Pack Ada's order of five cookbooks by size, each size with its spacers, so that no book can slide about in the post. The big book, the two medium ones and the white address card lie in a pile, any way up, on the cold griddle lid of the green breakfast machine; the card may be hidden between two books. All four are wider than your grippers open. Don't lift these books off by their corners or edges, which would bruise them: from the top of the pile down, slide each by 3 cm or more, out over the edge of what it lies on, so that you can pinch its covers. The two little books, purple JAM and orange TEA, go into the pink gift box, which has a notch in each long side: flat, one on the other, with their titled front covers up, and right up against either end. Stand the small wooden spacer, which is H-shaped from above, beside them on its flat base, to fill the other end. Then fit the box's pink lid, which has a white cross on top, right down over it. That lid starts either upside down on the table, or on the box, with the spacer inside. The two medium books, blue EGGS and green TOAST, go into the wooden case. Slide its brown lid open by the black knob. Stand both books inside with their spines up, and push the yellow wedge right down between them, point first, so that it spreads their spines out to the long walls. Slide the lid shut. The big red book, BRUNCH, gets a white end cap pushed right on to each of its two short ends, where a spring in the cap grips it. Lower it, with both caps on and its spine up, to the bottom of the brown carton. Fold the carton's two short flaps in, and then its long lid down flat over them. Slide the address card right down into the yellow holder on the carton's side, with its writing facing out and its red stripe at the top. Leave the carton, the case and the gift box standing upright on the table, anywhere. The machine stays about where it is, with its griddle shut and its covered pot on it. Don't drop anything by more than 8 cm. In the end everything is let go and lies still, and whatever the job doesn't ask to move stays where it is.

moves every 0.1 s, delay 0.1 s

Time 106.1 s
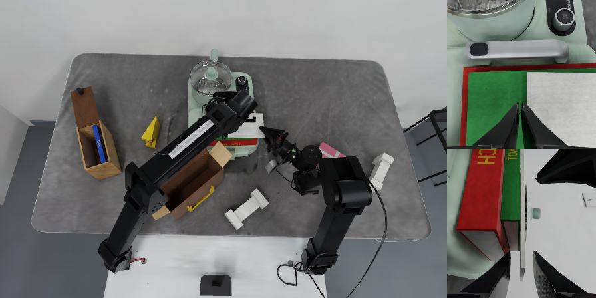C567 R541703353427501569500400501020 L513696358502584554600499499000

L498502498
L499507499
L500506500
L500505500
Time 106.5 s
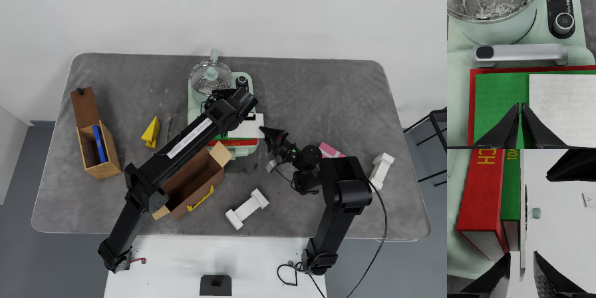C567 R541703353427501569500400500020 L512694358501585553600499499000

L500505500
L500504500
L501503500
hold
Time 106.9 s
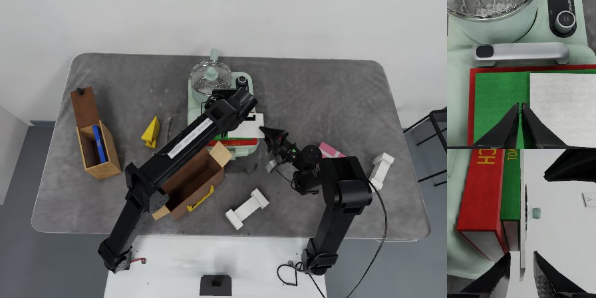C567 R541703353427501569500400500020 L512695358500585553600500499000

hold
hold
hold
R500500500500500500481
R500500500500500500481
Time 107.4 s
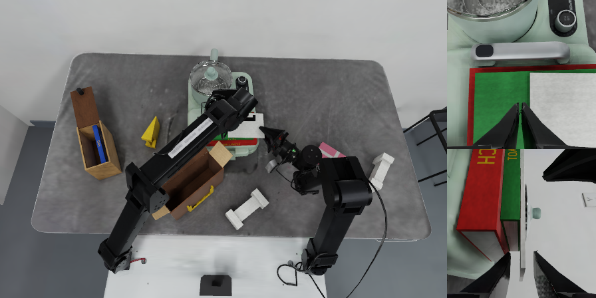C567 R541703353427501569500400500013 L512695358500585552600500499000

R500500500500500500494
hold
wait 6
R500489500
R500478500
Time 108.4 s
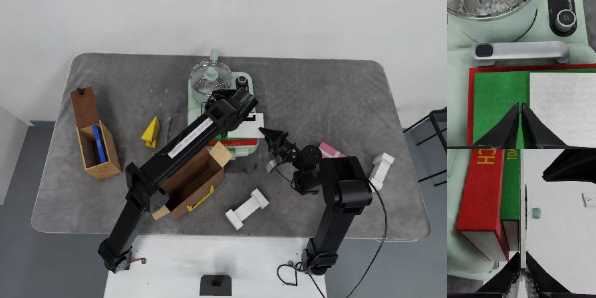C567 R541703353427501569500400501003 L512695358500585552600500499000

R505470495501500498498
R510471490500500495498
R518481472501498490498
R523491457502497486498
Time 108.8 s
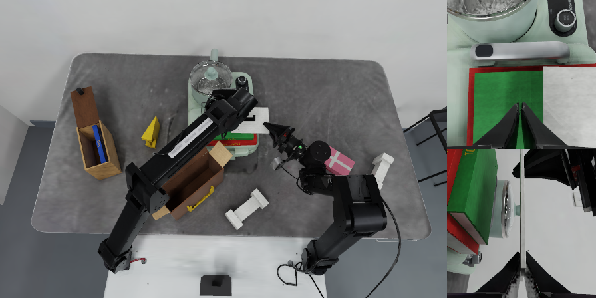C567 R544691351428502570495400498003 L512695358500585552600500499000

R520503443502494484498
R515509435503492485498
R504516430502489488498
R495518430501488492498
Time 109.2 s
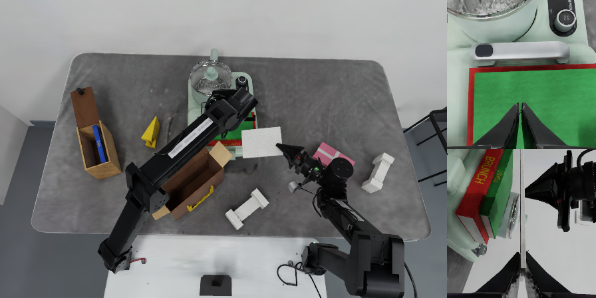C567 R551690329426513566477403493003 L512695358500585552600500499000

R484517433498486496498
R477516436496484500498
R469506449491485504498
R464495461487486506498
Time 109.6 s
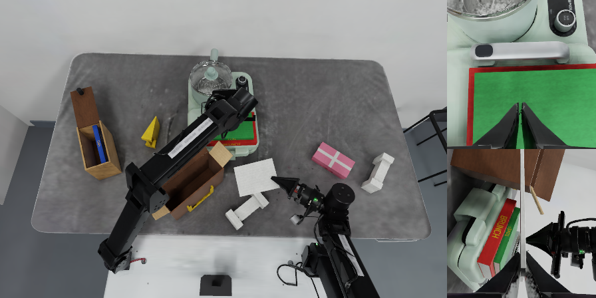C567 R544695305416517552474404490003 L512695358501585552600500499000

R461476481484492507498
R460461496482496508498
R463454512487502507498
R467456521490506505498
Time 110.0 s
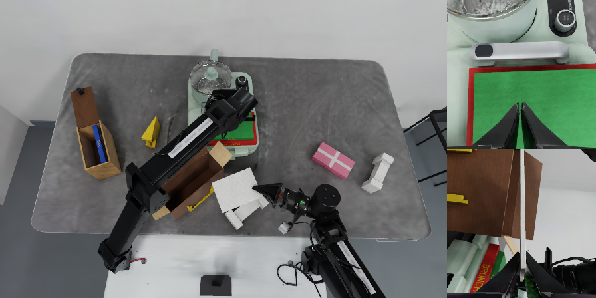C567 R528685298409517539483401503003 L512695358501585552600500499000

R476466524495508503498
R484475523499507501498
R492487513500504501498
R498492504
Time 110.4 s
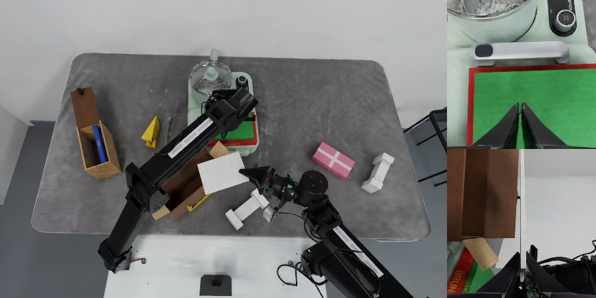C567 R519675307412518544486402511003 L512695358501585552600500499000

R499494499
R499494499
R500494499
R500494499
R500495500
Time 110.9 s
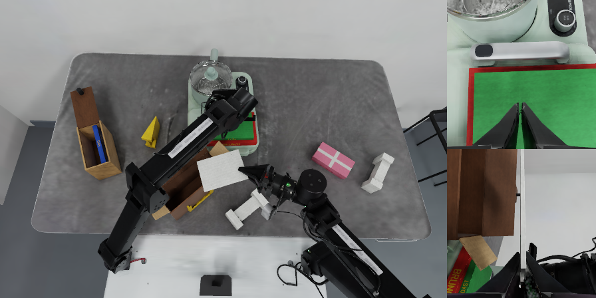C567 R519674308413517545486402511003 L512695358501585552600500499000

R500497500
hold
hold
hold
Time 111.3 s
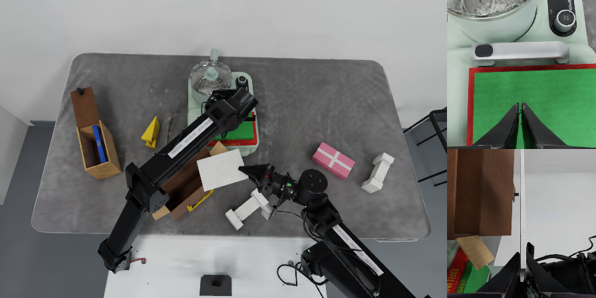C567 R519673308412517545487401510003 L512695358501585552600500499000

R497501501494498498498 L492493507500500500518
R494502502489497497498 L485485514500500500518
R492506502479495495498 L470475515500504500513
R491510501472493493498 L457469512499507499500
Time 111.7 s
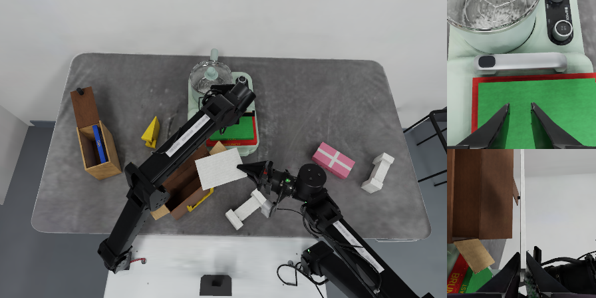C567 R518672309412522541485403519003 L510691361502585553600498498017

R491509499467492493498 L451461497503512494500
R492509496464492494498 L450456484506515489500
R494506493463493494498 L457457471513518484500
R496503491462494495498 L461462463517518482500
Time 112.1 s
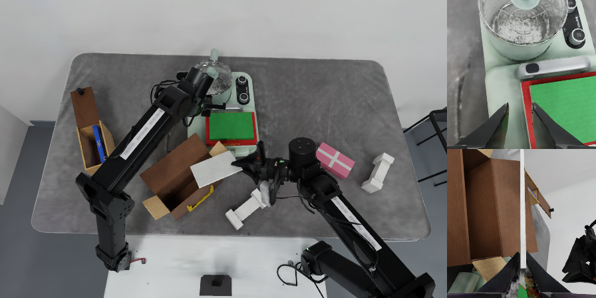C567 R514673310411539521477418553003 L489678359517582554598490485018

R497499489463495496498 L469470454521519481500
R497496489465496496498 L474473450525519480500
R498496490471497497498 L483478448529520482500
R500497491477498498498 L489480448531520484500
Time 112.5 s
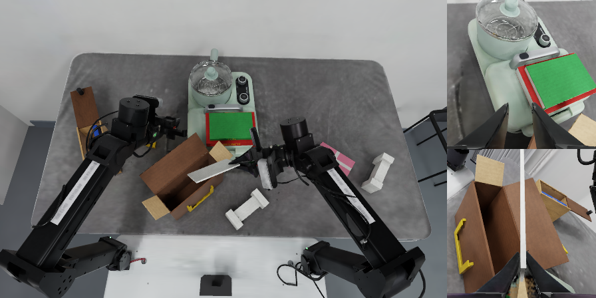C567 R512671309411546499472448580003 L474669340548560564588473460018

R501499493486499499498 L497483449532521488500
R500500495493499500498 L502485450533521490500
R500501496497499501498 L507488451534522494500
R500501497 L509491452534522497500
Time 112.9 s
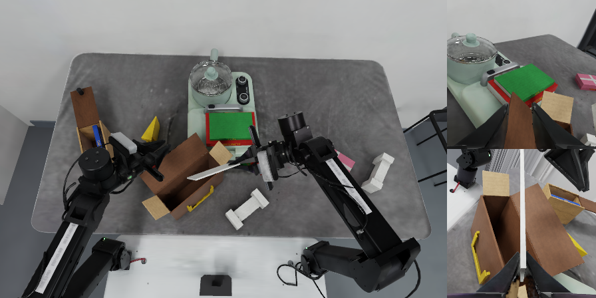C567 R512670308412546492471460587003 L471666320571525565570481431018

R500502497 L512494455534522501500
R500502497 L514498456533522504500
R500502498 L515501461531521505500
L514503465529519506500
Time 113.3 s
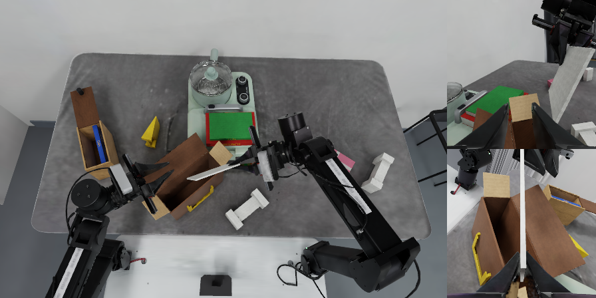C567 R512670308411545491471460587003 L475667304588502548548512413018

L511503473523515505500
L510502479518512504500
L506501488511506502500
L502500494505503501500
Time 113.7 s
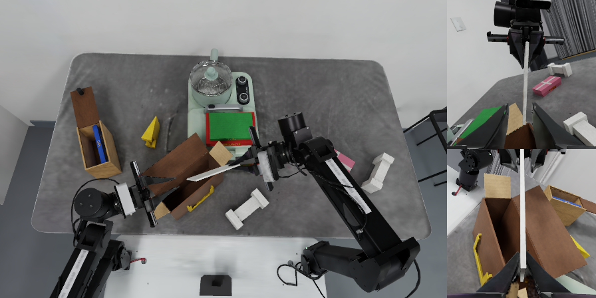C567 R512670307411545491471461587003 L478669296595496532531537412018

L500500497
L500500498
L500499498
L499499498
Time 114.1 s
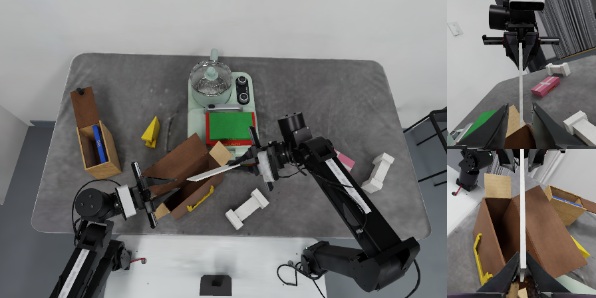C567 R512670307411545491471461588003 L479669295595496530529540413018

L499499498
hold
hold
hold
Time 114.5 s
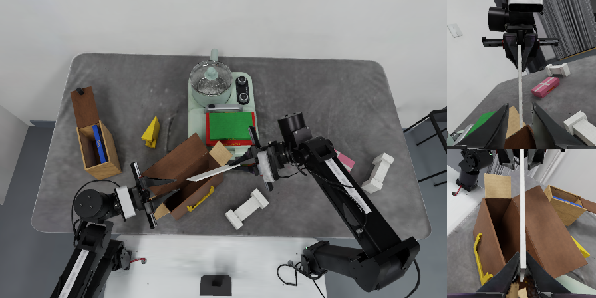C567 R512670307411545490471461588003 L479668295595496530529540413018

hold
L509500503
L519500507
L522498511
L522496513501497500500
L518496511502497500500
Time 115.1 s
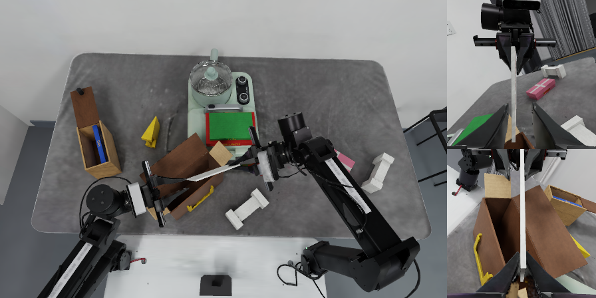C567 R512670307411545490471461588003 L486669296596497528527538411018

L513496509502497500500
L506496505502498499500
L502496503
L500496502
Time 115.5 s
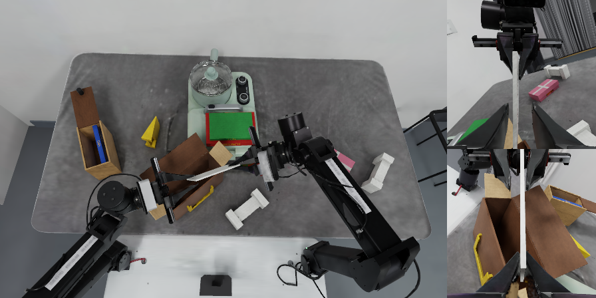C567 R512670307411545490471461588003 L490669298596497529528538412018

L500498502
L500498502
L500498502
L500498501
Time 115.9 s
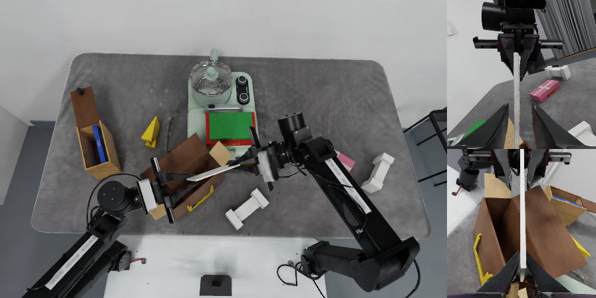C567 R512670307411545490471461588003 L490669298595496530529539412018

hold
hold
hold
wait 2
L500500500501500500482
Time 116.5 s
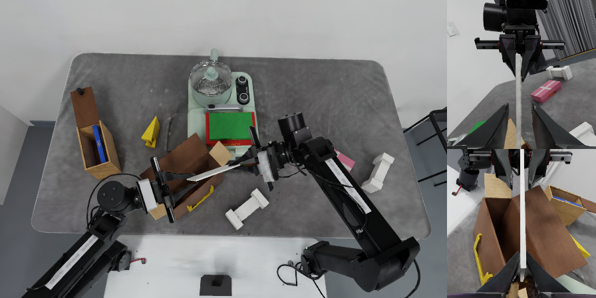C567 R512670307411545490471461588003 L490668298595496530529539413018

L500500500501500500482
L500500500500500500494
hold
hold
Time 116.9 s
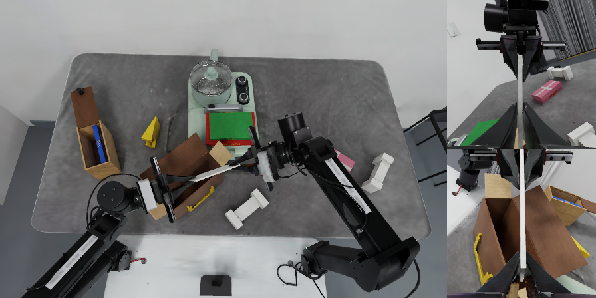C567 R512670307411545490471461587003 L490668298595496530530539413003

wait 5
R500500500500500500518
R499500500500500500518
R509495501500500500512
R519490503
R525487503 L498502502496498501498
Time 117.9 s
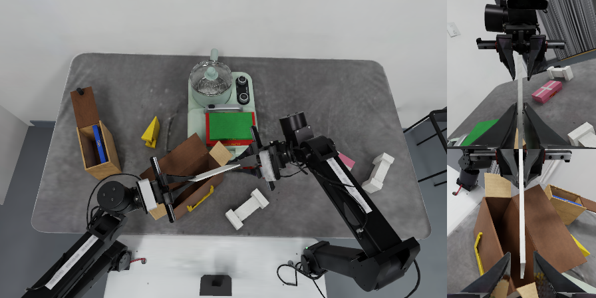C567 R514669308411545491472462588019 L490668298595496530530539413003

R526487501 L497503504492496502498
R516492498 L496503505485494504498
R506497496 L496503506479492505498
R500499498 L499504499475493510498
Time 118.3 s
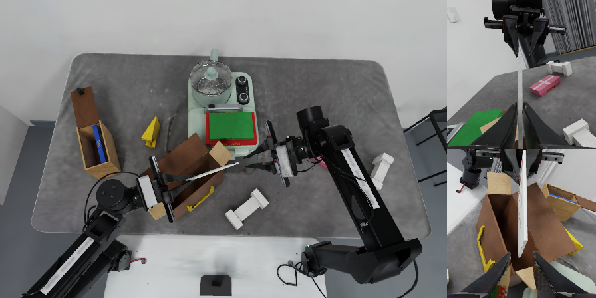C567 R522665309411545491471461588019 L489668299594503535532530410003

L502505493472494514498
L504507487472495518498
R500498499 L504511485473495521498
L501514486475494523498
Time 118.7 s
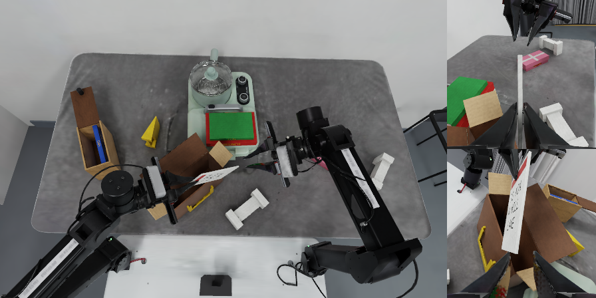C567 R522665309411545490471461587019 L491667296588532535535507406003

L499515487477493524498
L497517491480491525498
L495518494482490526498
L494519498484488527498
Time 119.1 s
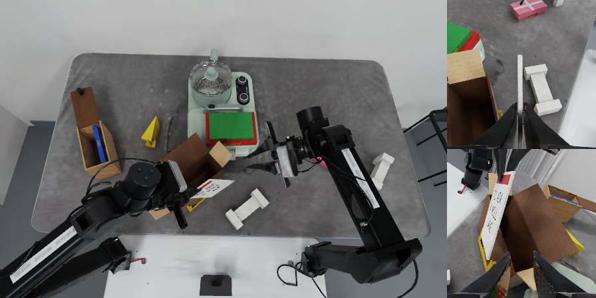C567 R522665308411545490471461588019 L492671292570566528542494409003

L494519501486487527498
L493522504490485525498
L493523507493485524498
L494523507496488517498
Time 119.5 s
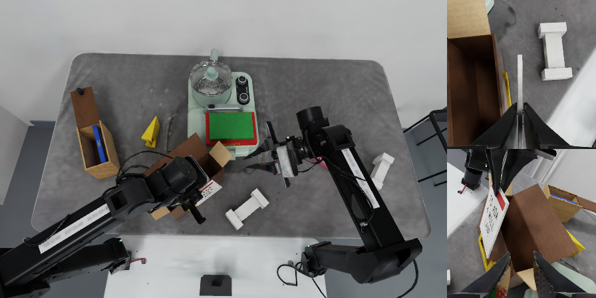C567 R522665308411545490471461588019 L492678292539589524557497418003

L495524506498491511498
L496515503499495505498
L499506502500498502498
L500500502
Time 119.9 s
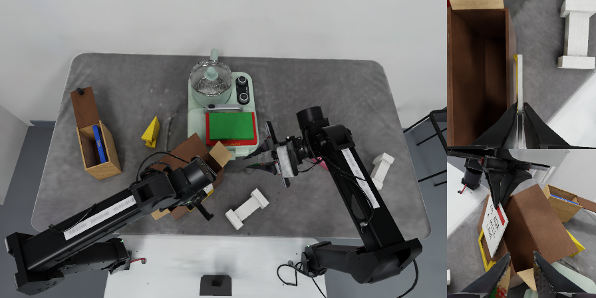C567 R522665308411545490471461588019 L490686293525594524565502424003

L500500502
L500500502
L500500502
hold
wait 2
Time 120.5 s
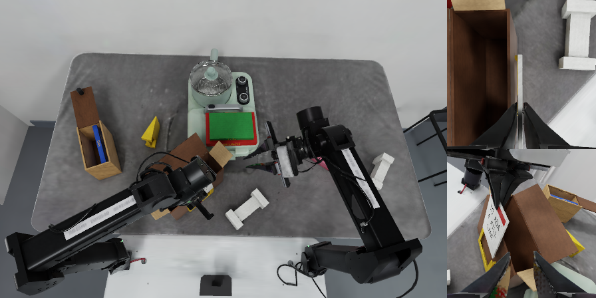C567 R522665308411545490471461588019 L490685294525594525565503424003

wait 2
L500506501
L499511502
L498511503
L499509503
L498505502
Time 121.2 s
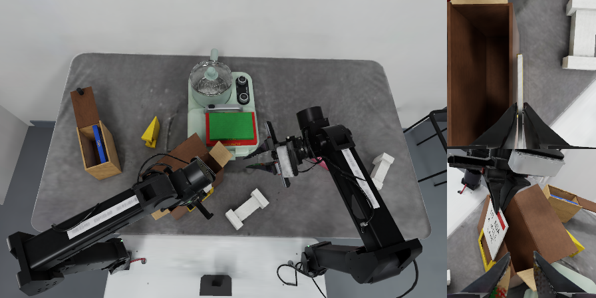C567 R522665308411545490471461588019 L490689295524594525566503425003

L497501501
L496500500
L495500499
L498501500499500501498
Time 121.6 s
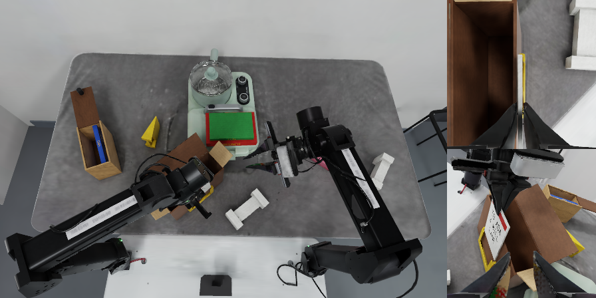C567 R522665308411545490471461588019 L489690295524594525566503425003

L500501500498500503498
L500502501497500504498
L499501500497500503498
L499502500497500503498
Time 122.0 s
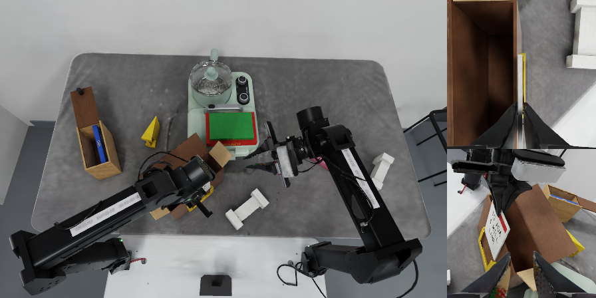C567 R522665308411545490471461588019 L489691296522595524566504425003

L499502500497500503498
L499502500497500504498
L499502500497500504498
L499509500497500503498
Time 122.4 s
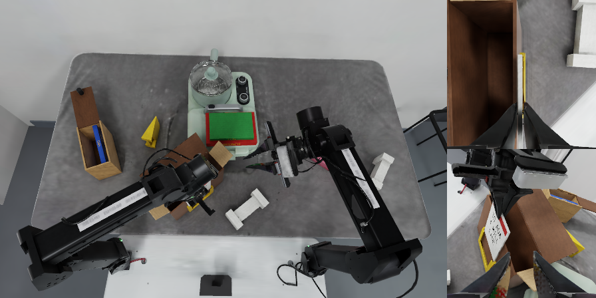C567 R522665308411545490471461588019 L490691296519596521566504425003

L499516500
L498519500498501500498
L499517501
L499509500
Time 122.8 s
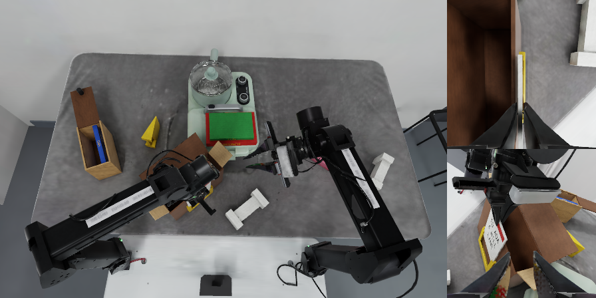C567 R522665308411545490471461588019 L490697297517597519566503425003

L500502499
hold
hold
R503506508504502501510 L500500499499500500514
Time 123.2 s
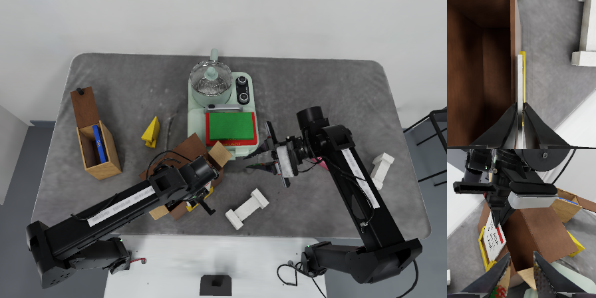C567 R522665308411545490471461588019 L490698297518597519566503425003

R506513516508504502510 L499499500499500500509
R512524529516508504506 L497487497499500499505
R515529537522509506500 L495475494
R520531543529510508500 L495464498499498498500
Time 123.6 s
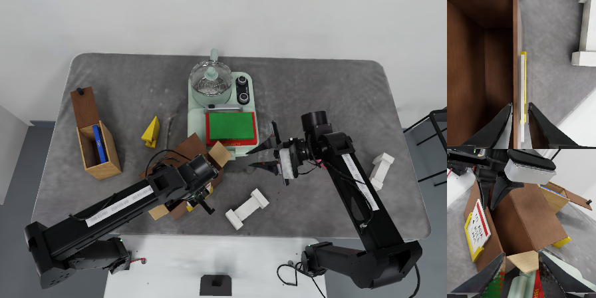C567 R526672315410543502478449583029 L489695297518596519566503425012

R522530545532509509500 L495460502498496498500
R524528546535509508500 L502464525496489493500
R526526547536508507500 L508470545494484488500
R528526549535508505500 L512480561493482484500
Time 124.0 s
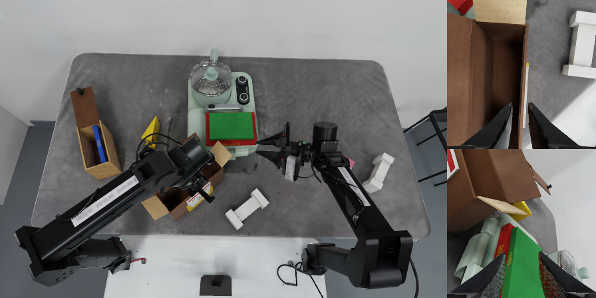C567 R535685330408529527492420559029 L490680304524595520572496431012

R530526550535508504500 L514487565492483481500
R527528544533507504500 L514497568491484479500
R525529537531506503500 L513504571491485477500
R518524523525504501500 L511517567487486476500
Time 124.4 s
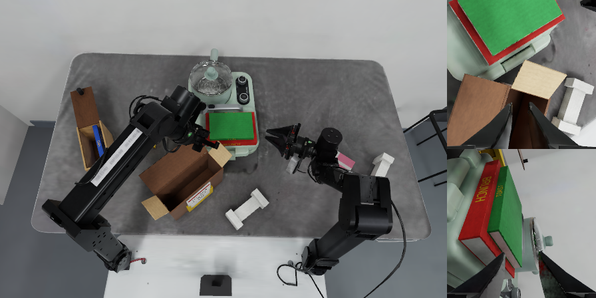C567 R546699347410511543499403523029 L495676331541589518583472452012

R514518513520504500500 L511526562484487475500
R507508506512502500500 L507536544479487479500
R504502503505502501500 L503539529476487482500
R502499502 L499531514479489488500
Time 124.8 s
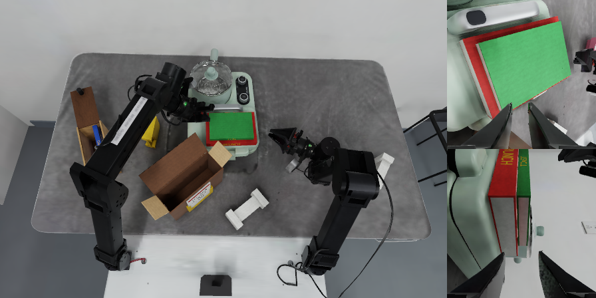C567 R550705351411502546498400500029 L497689352560579509579442480012

R503502502498502501500 L497523508483491492500
R503503502498502501500 L500511502490496495500
R503503502498502501500 L502505500495499497500
R502502502 L503501499
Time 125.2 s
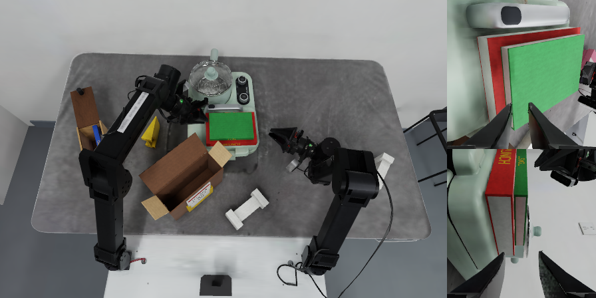C567 R551705351411501546499400499029 L496696356566576501576434499012

R501501502 L502500498
L502501498
L501502499
hold
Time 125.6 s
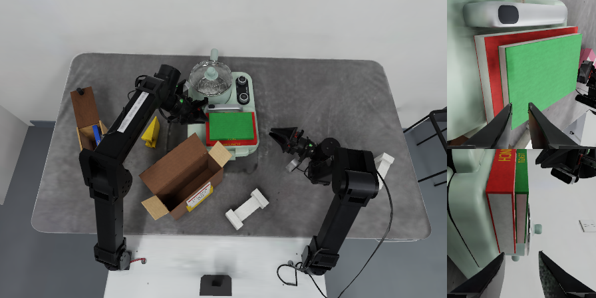C567 R551705352412501547499400500029 L496696355566575500575434499012

hold
hold
hold
R492500504 L501507500501500500489
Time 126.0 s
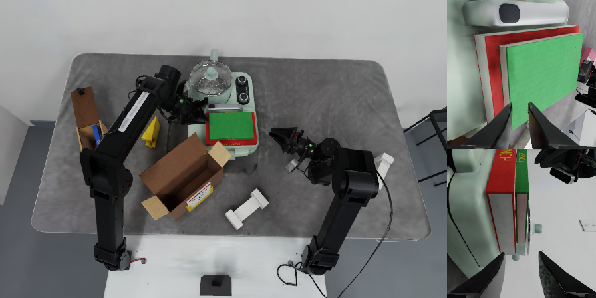C567 R551705352412501547499400500029 L496697355567575500575433500012

R484500508 L501515499501500500489
R479500510 L501517500
R479500511 L501513501
R484500509 L501509502
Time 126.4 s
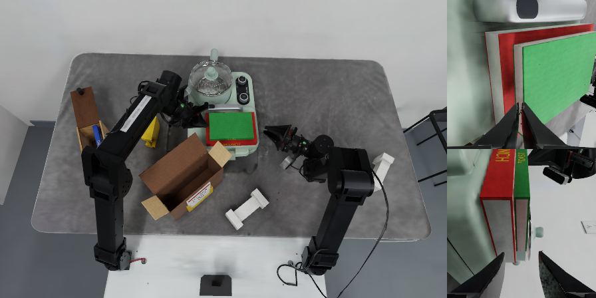C567 R545705354412501547500400501029 L496703354566575499575434500000

R487500508 L501507502
R494500505 L501503502
R497500502
L508499501
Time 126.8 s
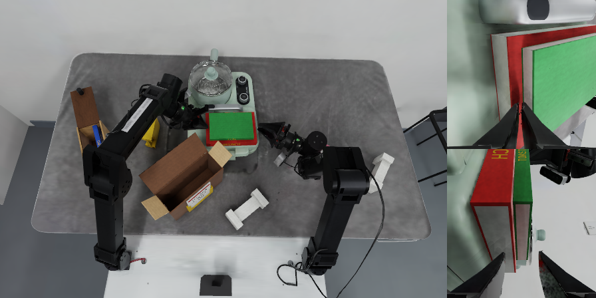C567 R541705357412501548500400501029 L497705355567575499575433500000

L515499501
L520499502
L520501503
L519502503
